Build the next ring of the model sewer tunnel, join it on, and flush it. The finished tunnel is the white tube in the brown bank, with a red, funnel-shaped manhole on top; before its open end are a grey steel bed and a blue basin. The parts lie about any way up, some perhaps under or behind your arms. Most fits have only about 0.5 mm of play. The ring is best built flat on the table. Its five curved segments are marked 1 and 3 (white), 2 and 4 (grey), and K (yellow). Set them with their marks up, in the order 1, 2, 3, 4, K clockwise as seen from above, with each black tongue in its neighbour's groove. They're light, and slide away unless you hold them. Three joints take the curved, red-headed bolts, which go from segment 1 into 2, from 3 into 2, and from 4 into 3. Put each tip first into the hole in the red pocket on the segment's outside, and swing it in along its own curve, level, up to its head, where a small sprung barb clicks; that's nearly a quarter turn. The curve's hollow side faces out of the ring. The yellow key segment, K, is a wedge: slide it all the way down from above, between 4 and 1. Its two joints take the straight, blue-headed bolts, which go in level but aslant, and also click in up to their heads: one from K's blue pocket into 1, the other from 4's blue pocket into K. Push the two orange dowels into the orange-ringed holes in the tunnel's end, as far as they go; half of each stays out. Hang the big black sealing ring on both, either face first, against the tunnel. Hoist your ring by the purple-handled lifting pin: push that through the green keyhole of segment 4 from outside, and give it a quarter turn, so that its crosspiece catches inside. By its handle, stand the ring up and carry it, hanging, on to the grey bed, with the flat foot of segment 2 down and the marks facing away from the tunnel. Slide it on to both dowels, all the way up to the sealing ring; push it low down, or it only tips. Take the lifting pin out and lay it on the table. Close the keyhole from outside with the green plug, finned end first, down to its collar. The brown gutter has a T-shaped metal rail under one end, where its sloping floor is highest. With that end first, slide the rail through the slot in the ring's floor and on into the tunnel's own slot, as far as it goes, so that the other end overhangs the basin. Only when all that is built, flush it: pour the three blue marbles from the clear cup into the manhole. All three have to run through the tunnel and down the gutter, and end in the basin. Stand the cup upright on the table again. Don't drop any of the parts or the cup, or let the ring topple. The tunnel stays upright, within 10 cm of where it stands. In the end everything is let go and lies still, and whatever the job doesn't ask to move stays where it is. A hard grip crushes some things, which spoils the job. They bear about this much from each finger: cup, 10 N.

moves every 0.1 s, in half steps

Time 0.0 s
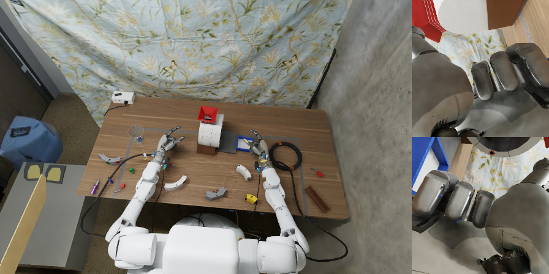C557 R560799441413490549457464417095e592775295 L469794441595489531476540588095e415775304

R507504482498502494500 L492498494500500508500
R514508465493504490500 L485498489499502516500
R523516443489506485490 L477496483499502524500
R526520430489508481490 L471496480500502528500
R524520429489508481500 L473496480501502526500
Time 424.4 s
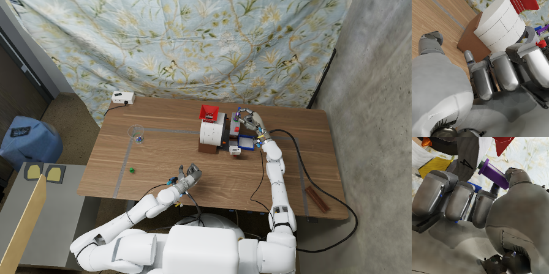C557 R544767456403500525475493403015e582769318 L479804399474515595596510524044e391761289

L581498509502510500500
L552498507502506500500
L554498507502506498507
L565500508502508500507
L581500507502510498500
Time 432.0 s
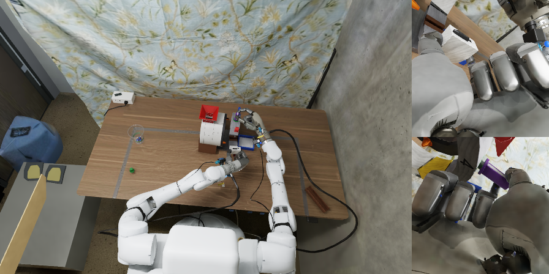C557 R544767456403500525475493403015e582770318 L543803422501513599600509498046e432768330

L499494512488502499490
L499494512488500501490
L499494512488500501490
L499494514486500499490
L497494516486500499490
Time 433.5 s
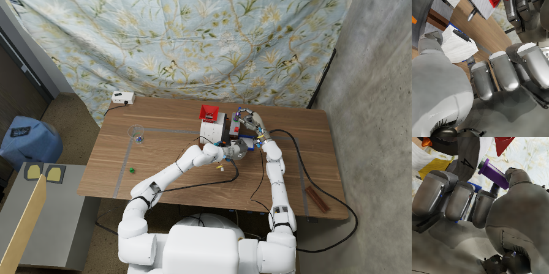C557 R544767456403500525475493403015e582770318 L543799430504541591600506493046e438759342

L498500508492500500490
L498500506494500500490
L498500506494500500490
L498502506494500498490
L498502506494500500490
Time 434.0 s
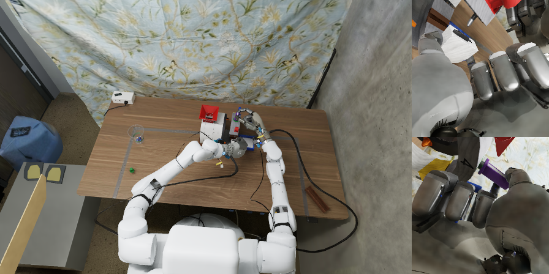C557 R544767456403500525475493403015e582770318 L543799431505545589600505492046e439757343

L498502506494500500490
L498502504
hold
hold
L500504498
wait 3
L498502500
L496502500498502500490
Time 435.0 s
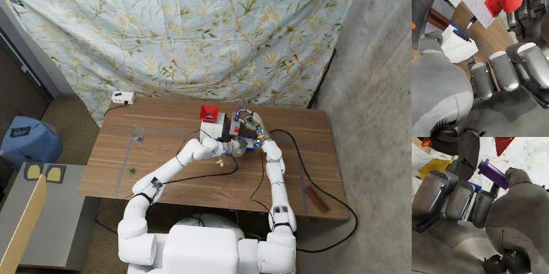C557 R544767456403500525475493403015e582770318 L543798432505547588600504492046e439755345

L494502500500504500490
L492500500500506502490
L492500500502506502490
L492500502502506502490
L490500503502506502490
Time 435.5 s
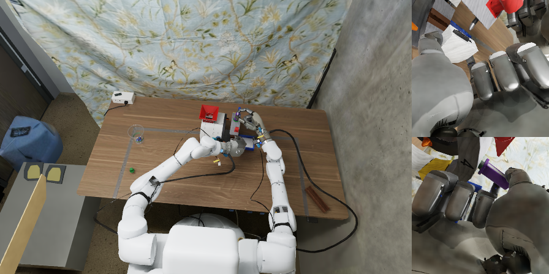C557 R544767456403500525475493403015e582770318 L542798432509547588599505487046e437754345

L490498503502506502490
L488498505502506502490
L488498505502506502490
L488498507504506502490
L488498507504506502490
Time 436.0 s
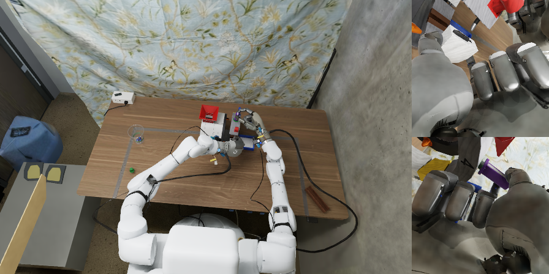C557 R544767456403500525475493403015e582770318 L540798432514547587598505481046e435752346

L488498507502506502490
L488496509502504502490
L492494508
L494494508500502502490
L496494508
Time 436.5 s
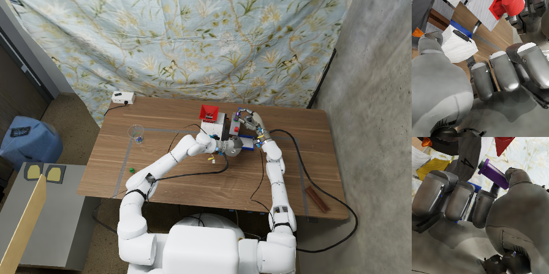C557 R544767456403500525475493403015e582770318 L539798433517547587597506478046e434750347

L498492508498500502490
L500492506
L500492506
L502492504
L502492504
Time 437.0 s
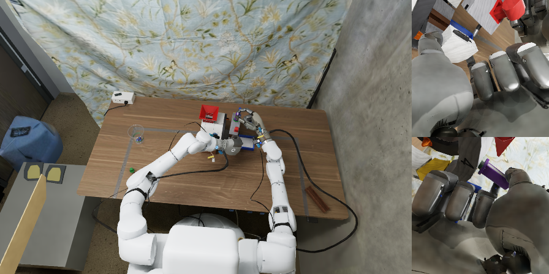C557 R544767456403500525475493403015e582770318 L539798433516548586597507478046e434749349

L502492504
L502494504
L502494502
L502494502
L500494502
L500496502
L502496500
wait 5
L500498502
L500496502498500502490
L500496502
L502494500
L502496498
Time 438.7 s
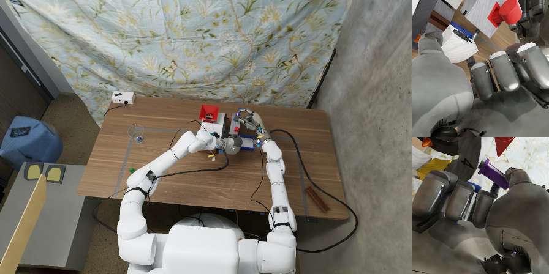C557 R544767456403500525475493403015e582770318 L538797434515549586597508478046e435748349

L502496500498500500490
L502496500
L502494502
L502494500498498500490
L502494500
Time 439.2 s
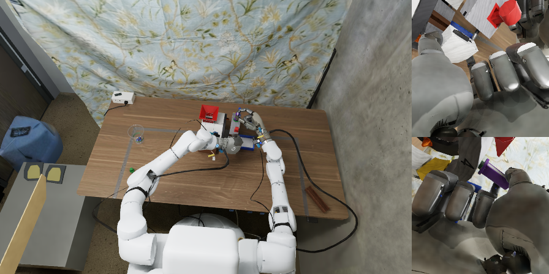C557 R544767456403500525475493403015e582770318 L538796434514550585597508479046e435748350

L502494502
L502496502
L502496500
L502496500
L502498500
hold
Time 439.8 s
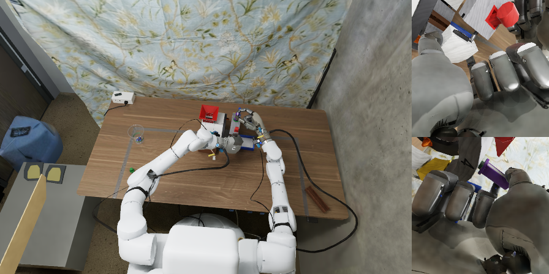C557 R544767456403500525475493403015e582770318 L538796434514550585597508479046e436747350

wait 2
L502498500
hold
L500498498
L500500498
L500500498
L500500498
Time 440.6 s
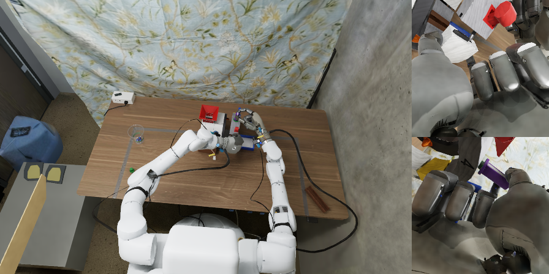C557 R544767456403500525475493403015e582770318 L539795434514550585597508479046e436747350

L500500496502500502490
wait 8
L500500500
hold
L500498502
L500498504498500500490
